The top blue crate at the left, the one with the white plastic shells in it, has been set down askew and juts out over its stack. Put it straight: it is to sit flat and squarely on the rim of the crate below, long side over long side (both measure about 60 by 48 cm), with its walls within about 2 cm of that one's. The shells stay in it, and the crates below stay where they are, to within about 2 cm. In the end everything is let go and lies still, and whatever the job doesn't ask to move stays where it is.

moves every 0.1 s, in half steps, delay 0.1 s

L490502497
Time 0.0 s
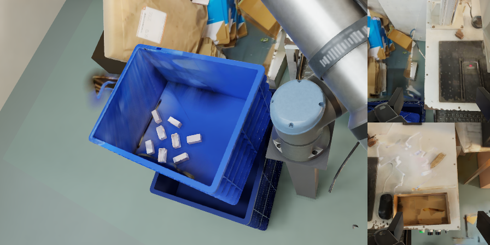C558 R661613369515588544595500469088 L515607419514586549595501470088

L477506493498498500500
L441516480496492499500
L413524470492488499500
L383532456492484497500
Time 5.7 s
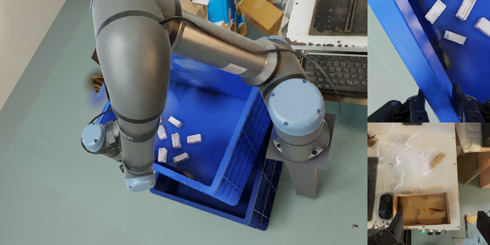C558 R661613369515588544595500469088 L365734324500600500581499558035

L467496511500514500490
L464498515500516500490
L458498520500520502490
L458498520500520502490
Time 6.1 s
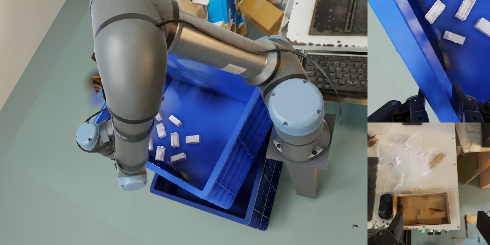C558 R661613369515588544595500469088 L360733326501600500586499551035

L458498520500520500490
L459498522500520500490
L461496522500520500490
L463496523500522502490
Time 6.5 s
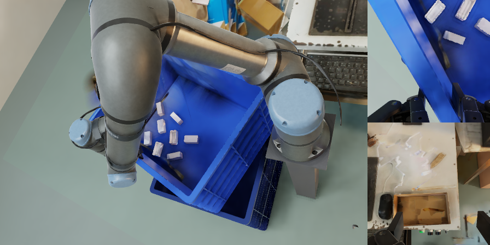C558 R661613369515588544595500469088 L353733330501600500591499541035

L465496523500522502490
L465498525500522502490
L467498525500520500490
L467498527500520500490
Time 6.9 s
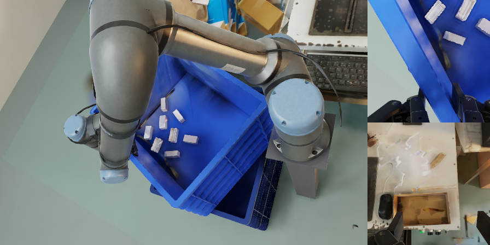C558 R661613369515588544595500469088 L347733334500600500596500528035

L471496526500520500490
L471498526500522502490
L474496528500522502490
L476498528500520502490
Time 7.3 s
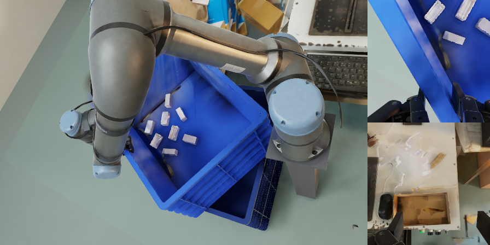C558 R661613369515588544595500469088 L343733339500600500599499515035

L478496529500520500490
L480498529498520500490
L482496531498522500490
L484496529500520500490
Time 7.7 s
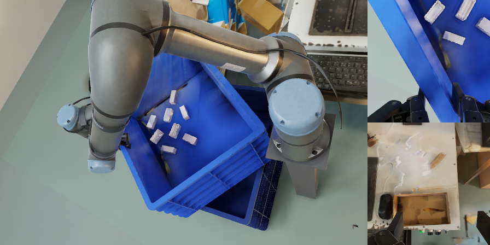C558 R661613369515588544595500469088 L339733344501600500600499503035

L486496528500520500490
L488498530500520502490
L492498531500522502490
L492496529500522502490
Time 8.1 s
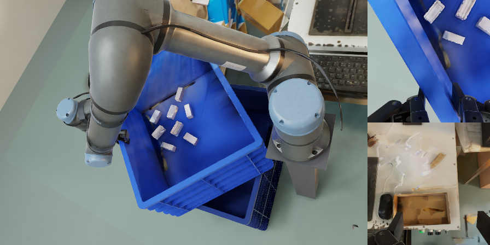C558 R661613369515588544595500469088 L337734350501600500600499490035

L492496531500520500490
L494496531500520500490
L498498531500520500490
L500496530500522502490
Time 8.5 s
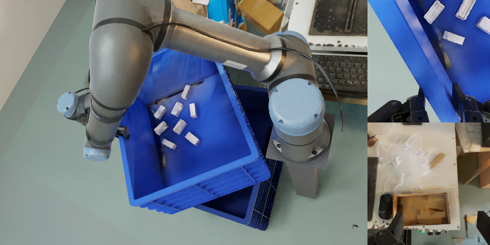C558 R661613369515588544595500469088 L337733355501600500597499477035

L502496532500520502490
L504496532500522502490
L508498531500520500490
L510496531500522500490
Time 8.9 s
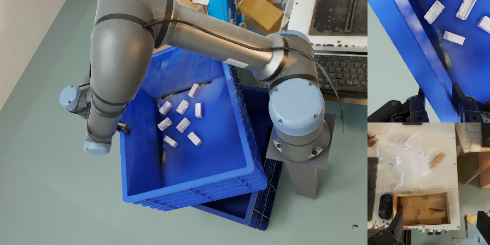C558 R661613369515588544595500469088 L338734361500600500594500465036

L515496532500520500490
L519496532500522500490
L521496531500520500490
L523496531500522500490
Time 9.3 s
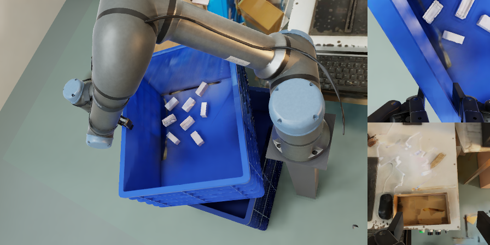C558 R661613369515588544595500469088 L341734367501600500588499453036

L525496531500522502490
L527496531500522502490
L528496530500520500490
L530496530500520500490
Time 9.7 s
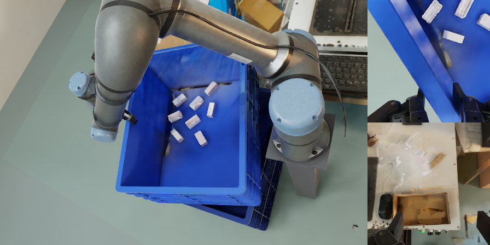C558 R661613369515588544595500469088 L345734372500600500582500442037

L534496528500520500490
L536496527500522502490
L534496526500520500490
L531496522500518500490
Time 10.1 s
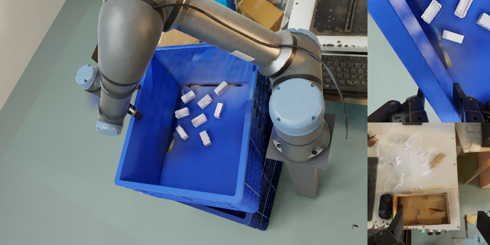C558 R661613369515588544595500469088 L352734377500600500574500432037

L525496517500512500490
L520496513500510502490
L511496509500506502490
L507496505
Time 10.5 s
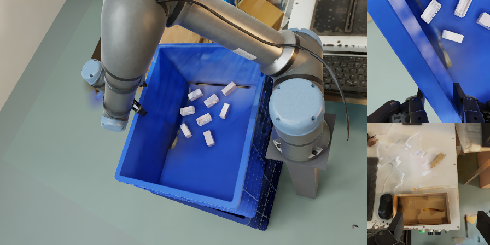C558 R661613369515588544595500469088 L356733380500600500568500427037

L502496502
L500496502
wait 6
L498496500500502500490
L498494500
L496494499500504500490
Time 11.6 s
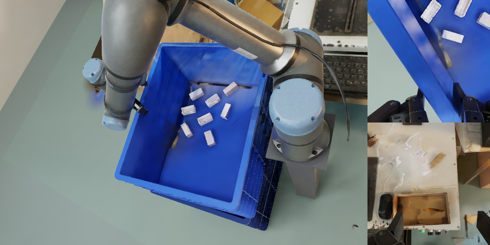C558 R661613369515588544595500469088 L357733381500600500567500426037

L496496499500504500490
L492498497500508500490
L492500497500508500490
L491500495500508500490
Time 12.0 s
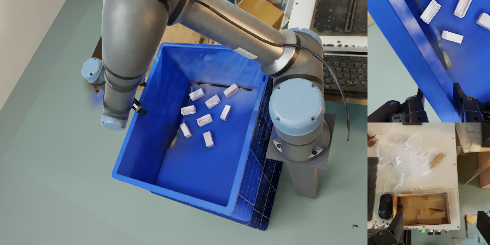C558 R661613369515588544595500469088 L356732381500600500564500423037

L495504497
L497506496500504500490
L500508498
L500508498
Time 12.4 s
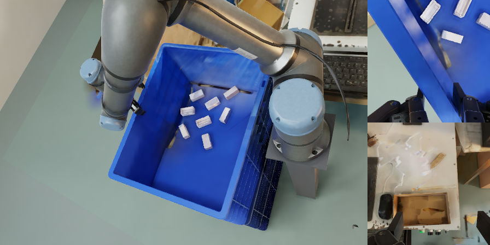C558 R661613369515588544595500469088 L355732380500600500562500421037

L502508498
L502506498
L504506497
L504506497
L502504500
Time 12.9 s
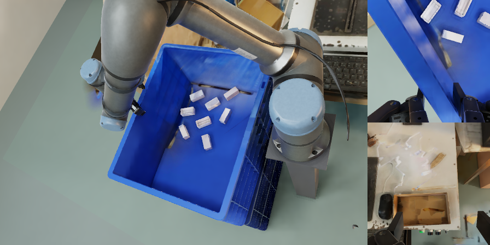C558 R661613369515588544595500469088 L355732380499600500561501421037

hold
hold
hold
hold
L500500500500500500523
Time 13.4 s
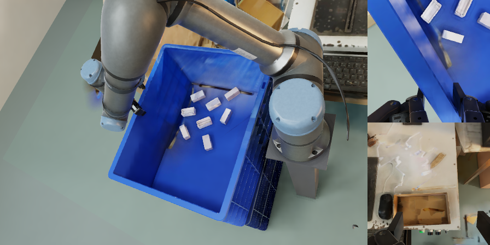C558 R661613369515588544595500469088 L355733380500600500561500421037

L500500500500500500523
L500500500500488500523
L500502500500476500518
L500506500500446500505
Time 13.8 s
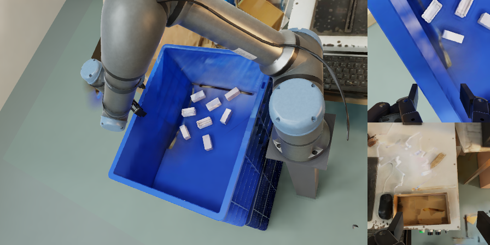C558 R661613369515588544595500469088 L355733380500600500565500424057

L500508500500424500500
L500510500500404498500
L500510500500402498500
L502510500500408500500
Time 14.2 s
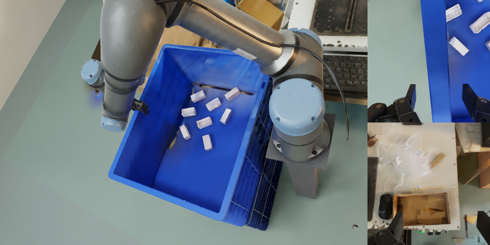C558 R661613369515588544595500469088 L355734380500600500593500463060

L502508500500416500500
L502506502500442500500
L502506502500464498500
L502502500500488500486
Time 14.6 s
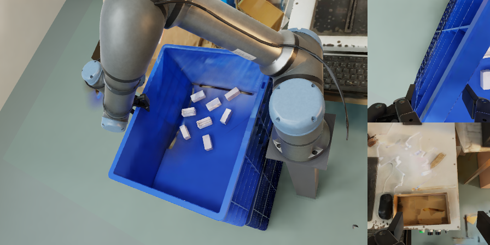C558 R661613369515588544595500469088 L355735380500600500600500509060

L502498500500494500486
L502496500500500500475
L500492500500500500487
L500490500500500500460
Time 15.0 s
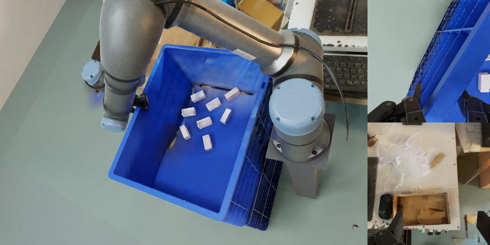C558 R661613369515588544595500469088 L355735380500600500599500513041

L500488500500500500464
L500490500500498500463
L498492500500498502463
L498494502
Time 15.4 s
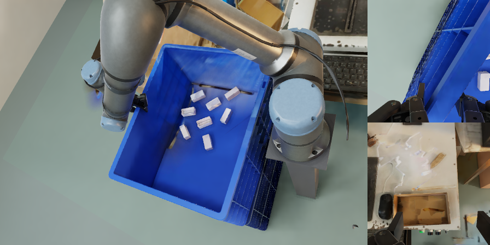C558 R661613369515588544595500469088 L355734380501600500599499513037

L498494500500498502490
L500494500500496500490
L500496500
hold
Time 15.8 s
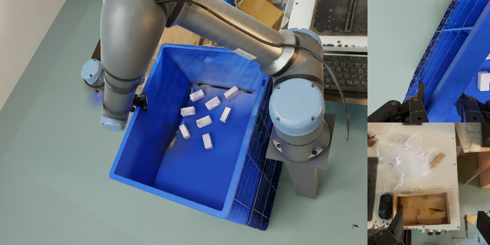C558 R661613369515588544595500469088 L356734380500600500599500515037

L498498500500498500490
hold
hold
hold
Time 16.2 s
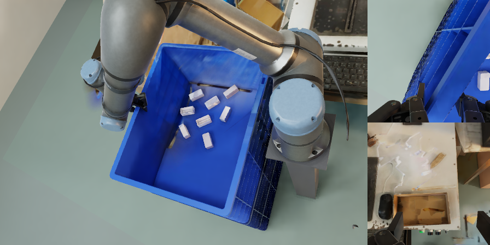C558 R661613369515588544595500469088 L355733380500600500599500516037

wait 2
L502502500
L502504500
L500506500
L500508500
L502506500500500500540
L502504500500500500540
L502504500500500500540
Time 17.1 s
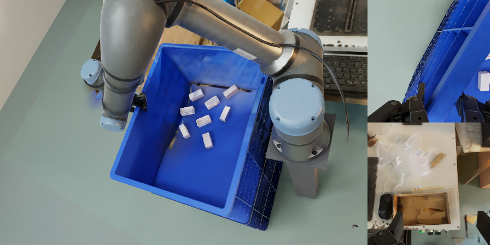C558 R661613369515588544595500469088 L355734380500600500599500516041

L504504499500500500540
L504492499500500500530
L504480499500500500518
L500446500500500500505
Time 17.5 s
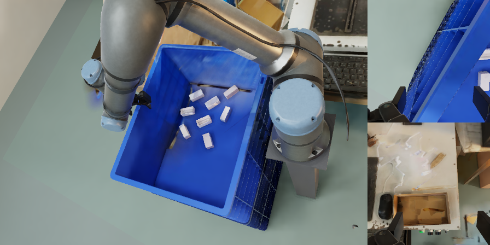C558 R661613369515588544595500469088 L355733380500600500599500516085

L500422500
L498400500
L498398500
L498404500
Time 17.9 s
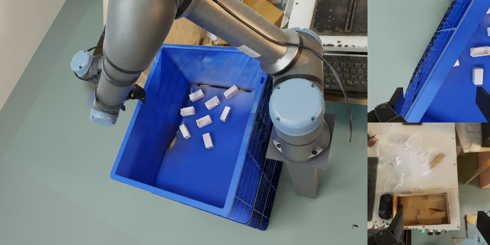C558 R661613369515588544595500469088 L356719380500600500599500516087

L498414500
L498440500
L498462500
L498484500
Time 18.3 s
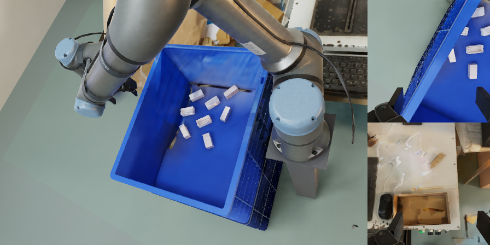C558 R661613369515588544595500469088 L356705380500600500599500516087

L498492500
hold
hold
hold
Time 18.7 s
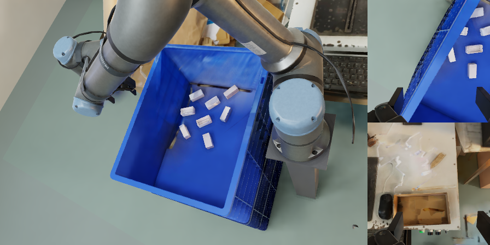C558 R661613369515588544595500469088 L355704380500600500599500516087

hold
hold
hold
hold
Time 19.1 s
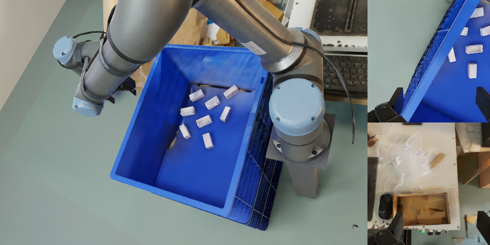C558 R661613369515588544595500469088 L355704380500600500599500516087

hold
hold
hold
hold
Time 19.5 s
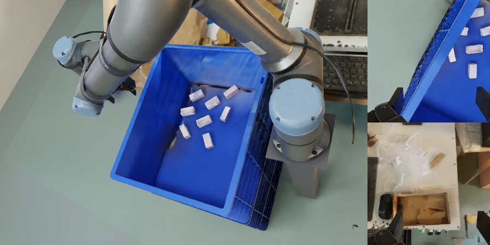C558 R661613369515588544595500469088 L355704380500600500599500516087

hold
hold
hold
hold
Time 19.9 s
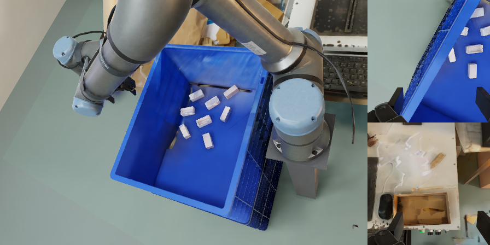C558 R661613369515588544595500469088 L355704380500600500599500516087

done
